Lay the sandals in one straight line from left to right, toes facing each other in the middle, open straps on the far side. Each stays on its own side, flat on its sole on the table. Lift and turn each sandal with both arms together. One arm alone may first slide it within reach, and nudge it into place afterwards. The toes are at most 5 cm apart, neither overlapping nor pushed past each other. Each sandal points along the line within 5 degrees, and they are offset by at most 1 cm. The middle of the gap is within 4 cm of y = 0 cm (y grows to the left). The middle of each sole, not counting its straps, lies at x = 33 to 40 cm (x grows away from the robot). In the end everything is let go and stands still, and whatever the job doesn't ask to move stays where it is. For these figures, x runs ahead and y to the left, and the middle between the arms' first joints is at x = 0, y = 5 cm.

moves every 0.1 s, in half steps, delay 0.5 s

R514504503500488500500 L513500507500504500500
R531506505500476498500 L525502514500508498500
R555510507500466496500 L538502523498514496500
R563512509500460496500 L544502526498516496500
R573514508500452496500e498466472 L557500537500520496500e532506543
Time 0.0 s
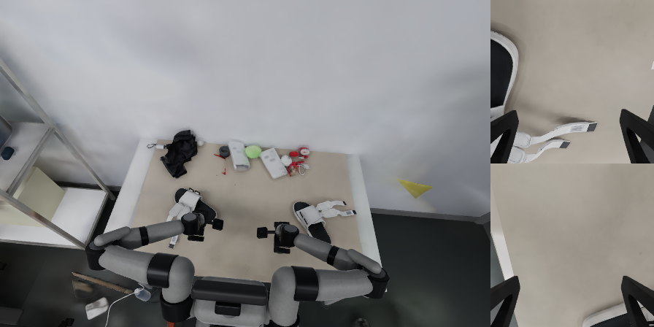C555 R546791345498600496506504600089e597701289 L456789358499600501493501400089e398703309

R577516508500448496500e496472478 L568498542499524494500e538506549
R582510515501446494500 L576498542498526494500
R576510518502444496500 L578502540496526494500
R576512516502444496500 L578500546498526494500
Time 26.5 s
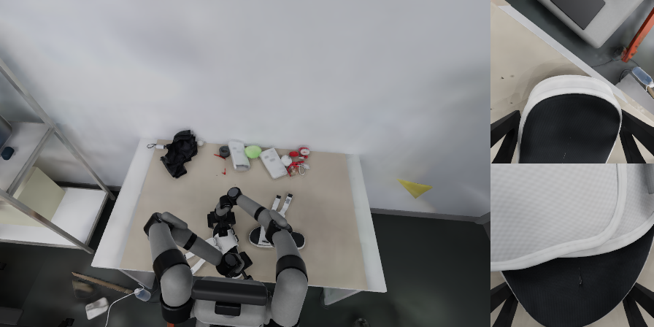C555 R479815373502598482401499485086e539729336 L496814322494600501418495444083e430716335

R510502497498516498490 L471496541510516501490
R510500497500520498504 L467496539510520499490
R507500493500518500500 L471494541510516501490
R507500493498516500490 L473494540508516501490
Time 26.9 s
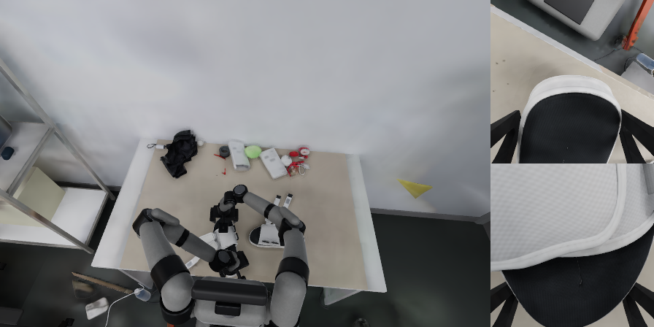C555 R483807375498599484400499504086e548724335 L491807322494600502408495460083e425704332

R508502495498520500490 L470496545508520501490
R503500492498518502504 L471496543510518501490
R499498490498518502500 L473494542510518501490e478484478
R501498492498522502490 L472494545510520499490e474486476
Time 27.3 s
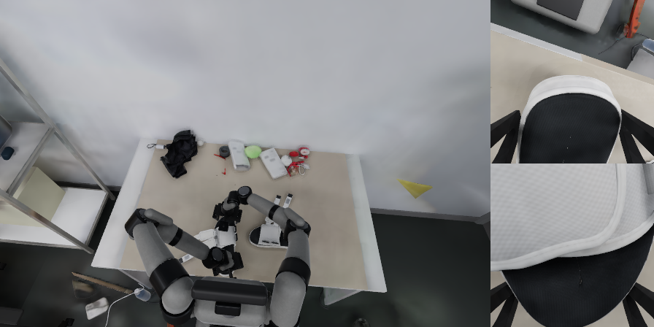C555 R487807377497599484402500521086e553724334 L485807323495600503403496476083e423697329

R499498490500518502490 L475494542508516499490
R497498488500518502504 L478492544508518499490
R497496490498520504500 L474492546510520499490
R495498488498518504500 L478492546510518499490e480492480
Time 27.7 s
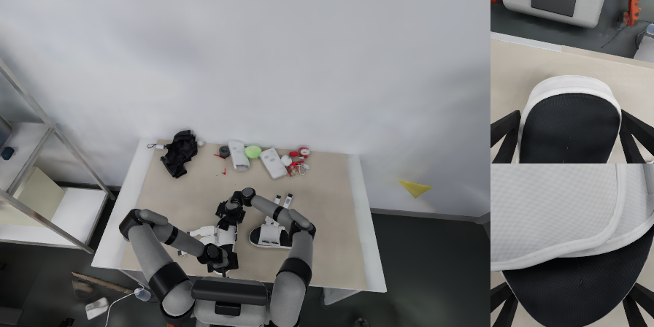C555 R491807378495599485407500537086e557723332 L480807325496600505400496493083e420693326

R495498486498518504490 L482492546508518499490e476498482
R495498486498520504490 L482492546508520497490
R495498484498518504504 L484492544508518497490
R491496485498518504500 L484490546510518497490
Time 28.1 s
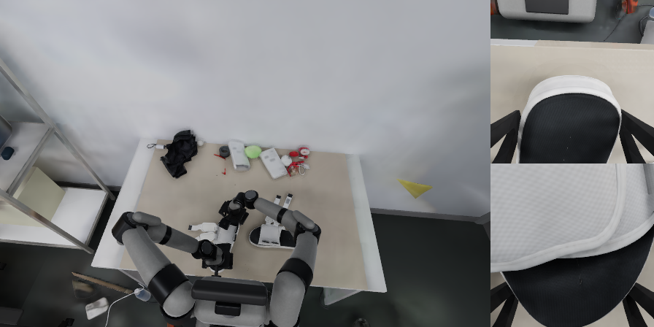C555 R493807378493599486413501549086e561722331 L475808327497600505400496507083e417691323

R491498483498520504500 L484490546508520497490e487496487
R489498483498520504500 L486488545508520497490e485500487
R491498483498518504500 L492490545508520497490
R490498481498520504500 L492490545508520495490
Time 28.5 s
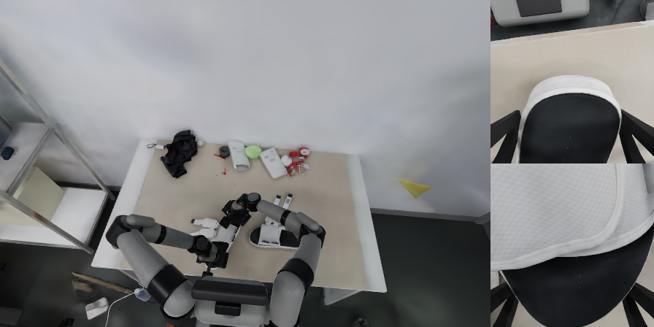C555 R496807378491599488423501564086e565722329 L470808331498600505403496524083e414690320

R489498483501518506500 L492488547508520495490
R486498481501518506500 L494488547508520497490
R488500479498520504500 L496488545506522496490e494502497
R486502477498518504500 L498488542506522496490e492506497
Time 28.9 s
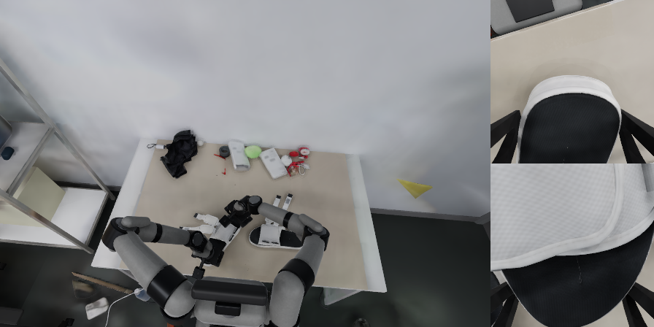C555 R498807377489599490435501576086e567721327 L465808335499600506408496539083e413688318

R484500477498516504500 L500490544508522495490
R484502473498518504500 L500490542505522494490
R484500477498518504500 L506488542505522494490
R484500479498518504500 L508486544505522494490
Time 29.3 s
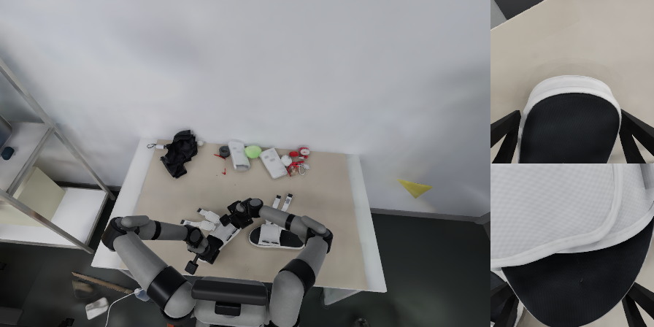C555 R500807376487599492447500585085e569721326 L460808339499600506414496551083e413688318

R484498479498520504500 L508486546505524494490
R482498479501518506500 L510486543505522494490
R482500477501518506500 L512486543505522494490
R482500477498520504500 L514486545505524494490
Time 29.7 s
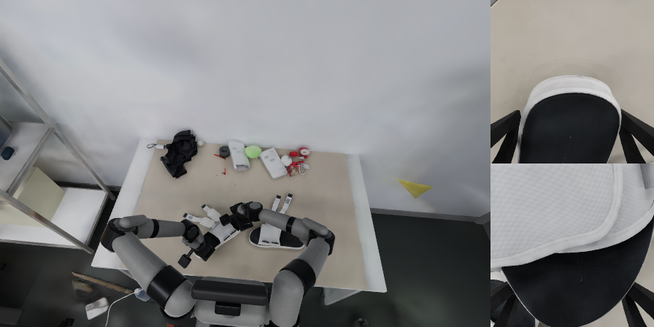C555 R501807374486599494461500592085e571722325 L456808343500600506423496564083e413688318

R480498480500518504500 L516486543503524494490e503504508
R478498478500518504500 L516486543505524494490e502506506
R478498480500520504500 L518488543505524492490
R476498480501518506500 L519488539503522492490
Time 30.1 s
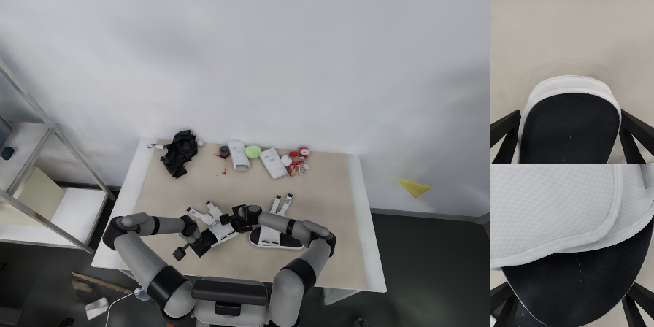C555 R502807372485599497478500598085e572724323 L452808349501600506436496577083e414689319

R474498480501518506500 L521490538503524492490
R474496478501518506500 L521488540503526490490
R472496482501516506500 L523488538501524492490
R472496482500518504500 L523488536501524492490
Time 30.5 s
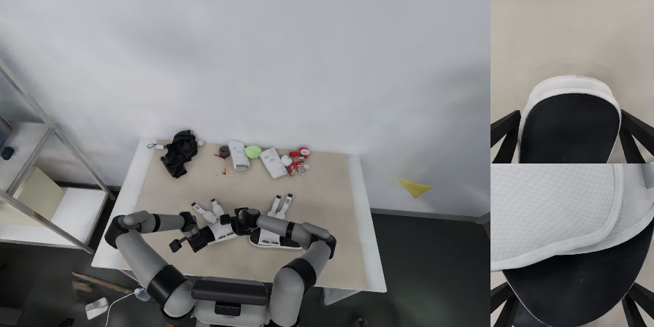C555 R502808369485599499493500600085e573727323 L449808354502600506448496585083e415689320

R470496482502520504500 L525490536501526492490
R468496483502516506500 L527490532501524492490
R475504488501508506500 L530498522501516494490
R477510492500502504500 L529506514501510494490e534496519
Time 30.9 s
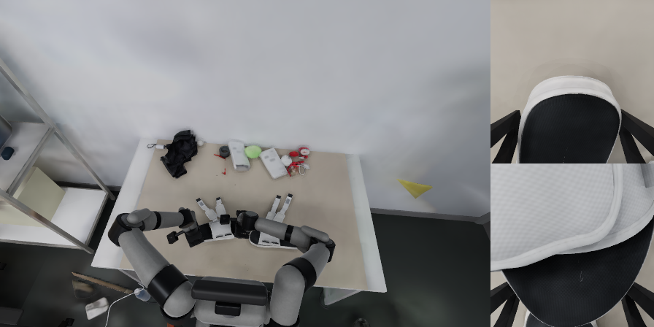C555 R501808366485599502511500599085e572733321 L447808361503600505463496593083e417690322

R479514494502502504500 L529510512501508494490e536496521
R480512498 L532506517502508496490
R484510499502502504500 L532506517504508496490
R484506501 L529508514502508496490
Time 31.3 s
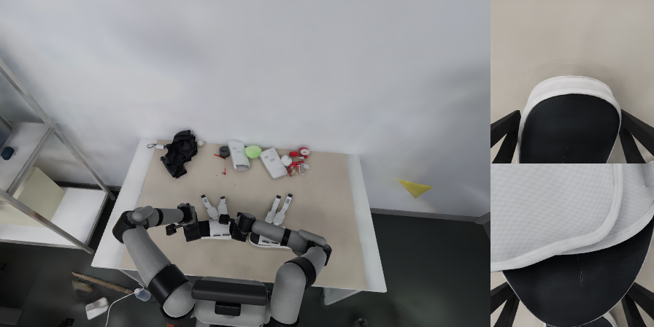C555 R500808365485599504523500597085e571739320 L446808365503600505474496596083e420690325

R484506497e494504502 L525506514502506496490
R484506499502500504500e494500504 L527506512502506496490
R482504498 L525504510502506496490
R484504499 L523504510504504496490e517500509
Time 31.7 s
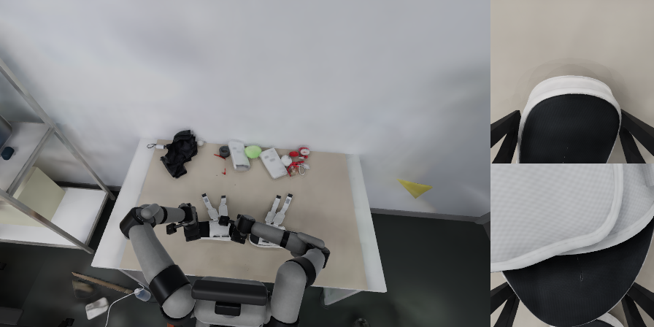C555 R500812364485599504526500597084e571742319 L446811366501600505477496597083e424691327

R484504501504496504500 L521506508e517500509
R482504502504496504500 L521506506
R484502505504496504500 L517506509502502498490
R486502505504496504500 L519506508
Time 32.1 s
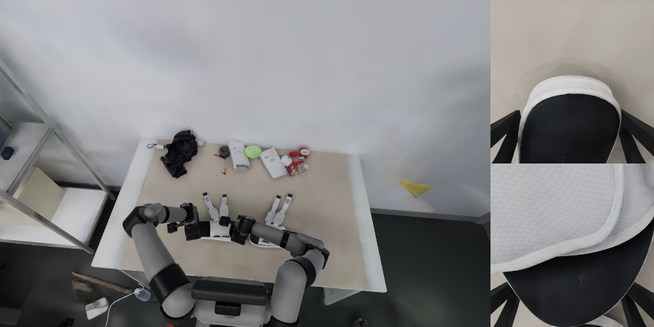C555 R501814363485599504528500596084e570743318 L446813367501600505479495598083e425692329

R486504501 L519506508502502500490
R486506501502496504500 L517508507
R486506501502496504500e497494506 L517508509
R486504501e497492506 L515508509504502500490
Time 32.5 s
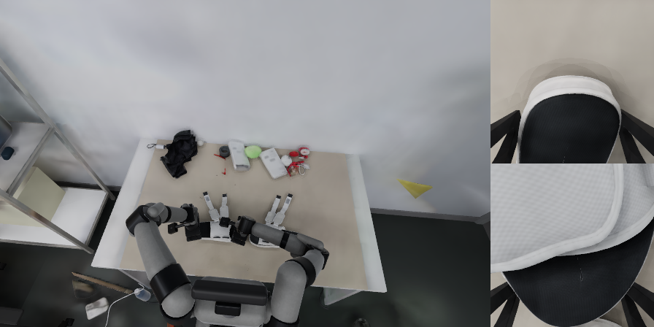C555 R501816363485599504528501596084e570743318 L446814367501600505480496598083e427693330

R488502503 L515504509
R486498503 L515500511
R486496503 L515500509
R486494501 L515500509
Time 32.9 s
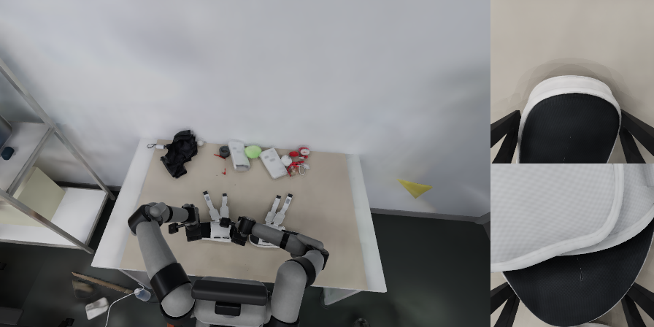C555 R501818363484599504528501596084e570743318 L446817367499600504480496598083e428694331

R486494501 L515500509
R486494501 L513500507
R486494501 L515500507
R486494501 L515500507
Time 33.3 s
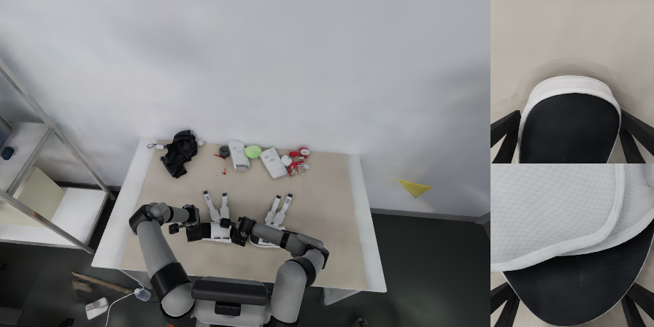C555 R501819363484599504528500596084e570743318 L446817367499600505480495598083e428694331

R486496501 L513498507
R488496501 L515498507
R502498498500500502514 L514500505
R514500497500502500507 L515498507
R518484497500502500505 L514500505502502500490
R524468498 L514502505
R518438497 L508500505
R514416499 L508500505
R514408503 L508500505
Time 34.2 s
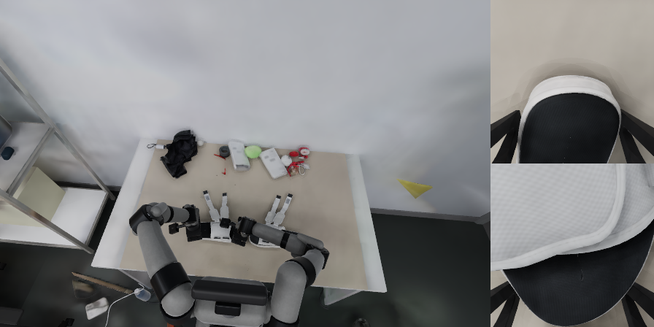C555 R501818363483598505527500596089e571742318 L446817367498600505480494598083e428694331

R525412508499504494500e515440513 L508500503
R529436506499506494500e515446509 L508500503
R527452512503506494500 L508500503
R527480510501506494500 L506500505
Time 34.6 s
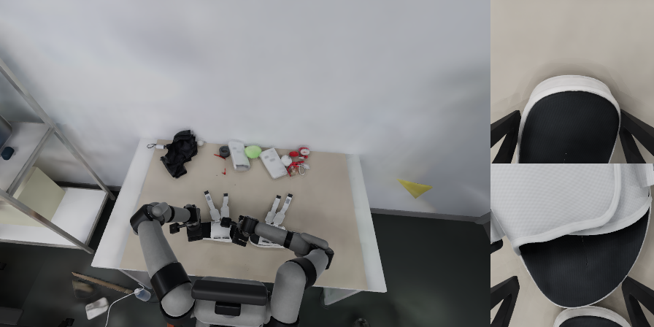C555 R500804361480598504525501597090e574736319 L447817367498600505481494598083e428695331

R525498508499506494500 L506500505
R523502506499506494500 L508500503
R521502506499506494500 L508500503
R521502506500506496500 L506500505
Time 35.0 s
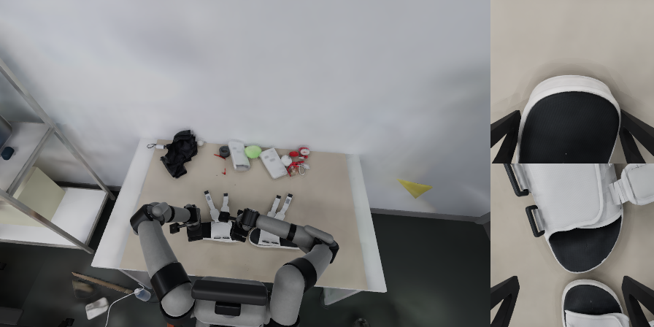C555 R500792361480598504525501597090e575729321 L447817367498600505481494598083e428695331

R521502508500506496500 L506500505
R516504505 L508500503
R510504501 L508500503
R506502501 L504500502
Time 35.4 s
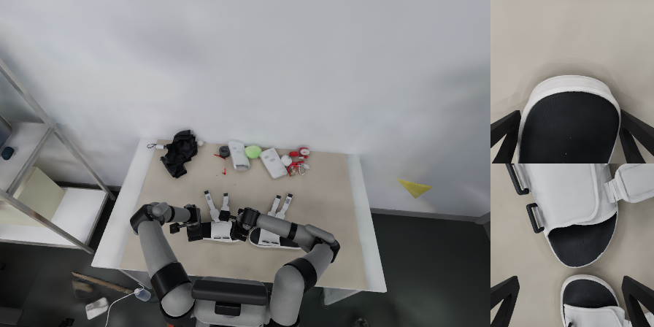C555 R501791361481598505525500597090e576728321 L447817367498600505481494598083e429695331

R504502502
hold
hold
hold
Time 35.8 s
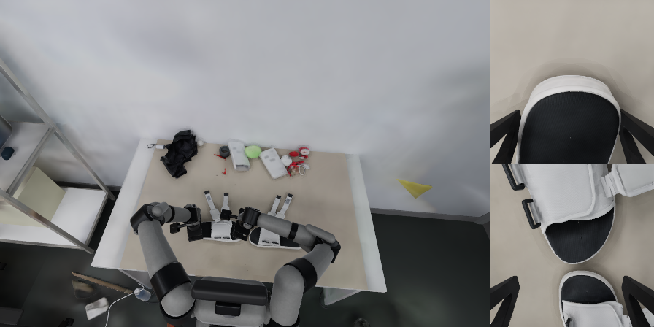C555 R502791362482598505526500596090e576728321 L447817368498600506481494598083e429695331

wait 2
L502500498
L500500496
L500500496
L499500494
L499500494
L499500494
L499500494
L499500494
L498500494
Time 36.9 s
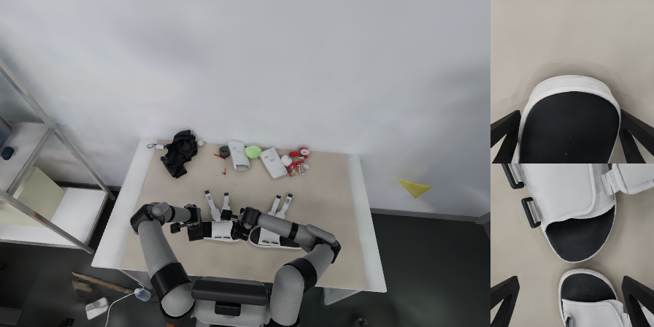C555 R503792362483598505527500596090e576728321 L448817368498600507481493598083e429695331

L499500494
L499500494
L499500494
L498500496498504502490
L498498498498506502490
L498498498498506504490
L498498498499504506490
L496498498
L494498499
L492498499
L492498497
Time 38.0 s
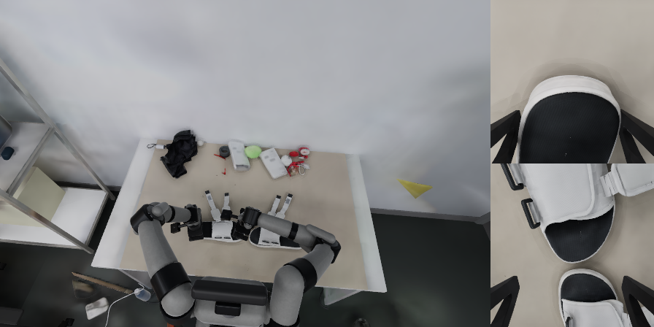C555 R503792362483598505527500596090e576728321 L449817368498600507483493598083e429695331

L494500497
L494500497
L494500497
L494500497
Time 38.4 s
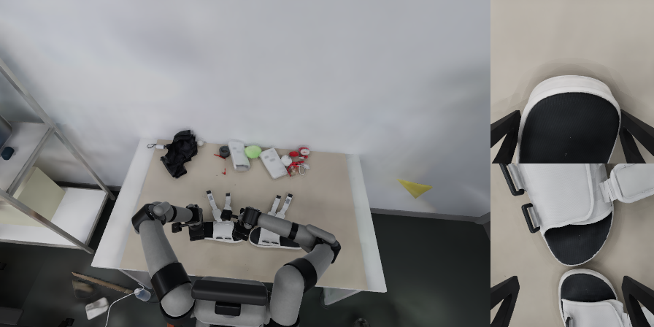C555 R503792362483598505527500596090e576728321 L449817368498600507483493598083e430695332

L494502499
L496502498
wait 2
L498500500502500500514
L498500500502500500508
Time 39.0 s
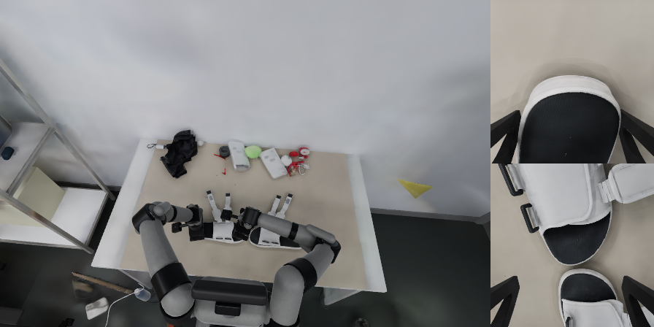C555 R503792362483598505527500596090e576728321 L449817368497600506484494598083e430695332

L492482501500498500507
L492464501
L490432503502480500500
L490410505502464500500
L489400511504464498500
L489398517506470498500
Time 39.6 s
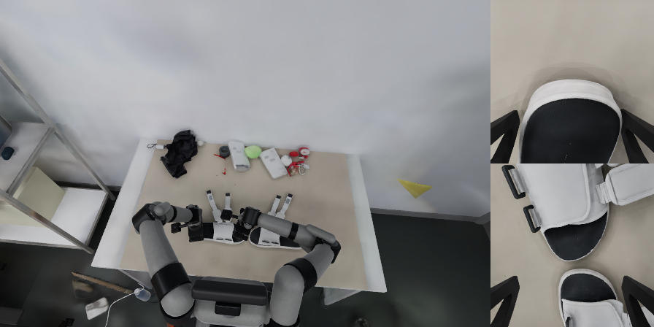C555 R503792362483598505527500596090e576728321 L448817367496600506484494599088e429693331

L487422511504478498500e466466457
L495442508502486496500e467482467
L498472504502494496500
L498492498
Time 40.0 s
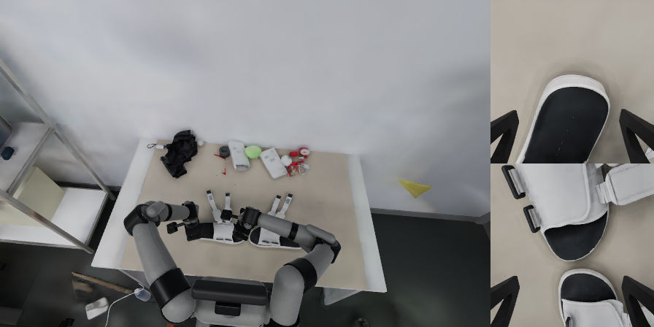C555 R503792362483598505527500596090e576728321 L444800366493600504464494593088e426684325

L504496502
L504498502
L502498504
L502498504
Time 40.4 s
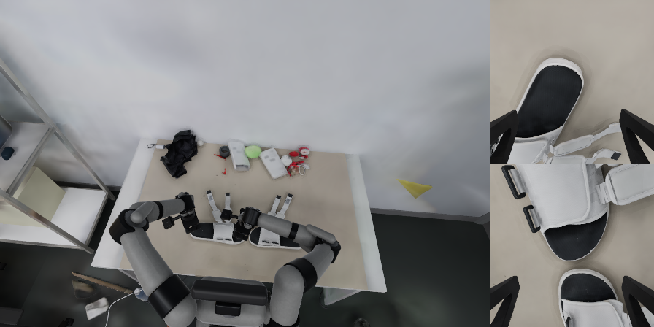C555 R503792362483598505527500596090e576728321 L443790368494600505456493590088e422679320

L502498504
hold
hold
hold
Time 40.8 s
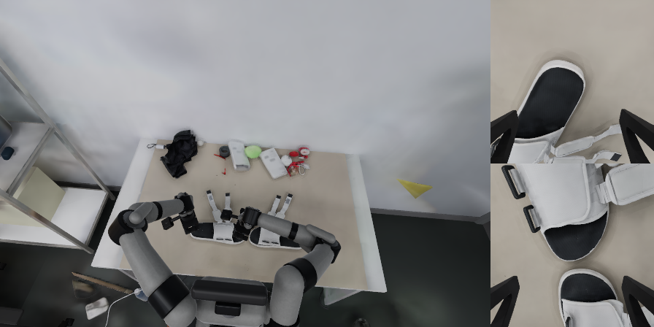C555 R503792362483598505527500596090e576728321 L443790367494600505457493590088e422678319

hold
hold
hold
hold
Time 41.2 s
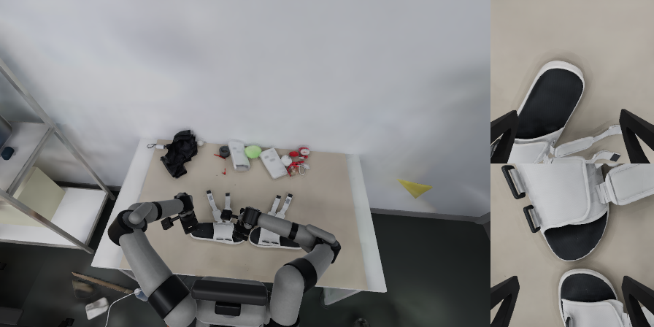C555 R503792362483598505527500596090e576728321 L442790367494600505456493590088e422678319

hold
hold
hold
hold
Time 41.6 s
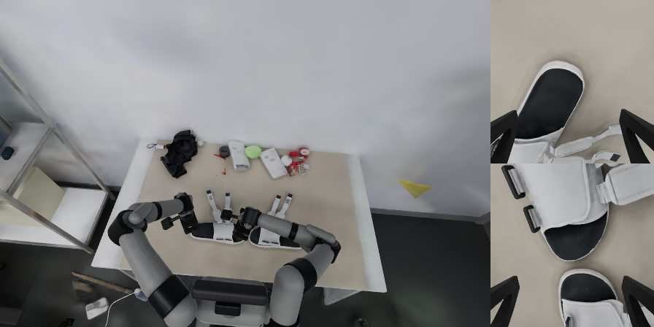C555 R503792362483598505527500596090e576728321 L442790367494600505456493590088e422678319

hold
hold
hold
hold
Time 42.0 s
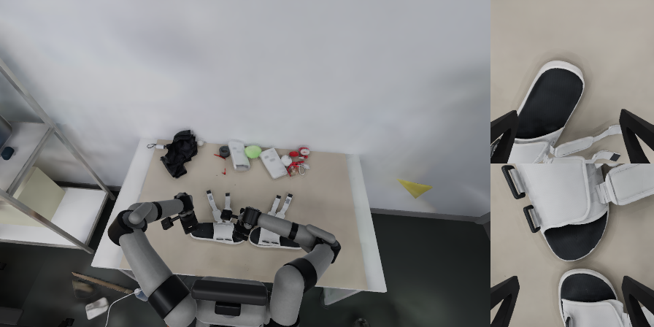C555 R503792362483598505527500596090e576728321 L442790367494600505456493590088e422678319

done
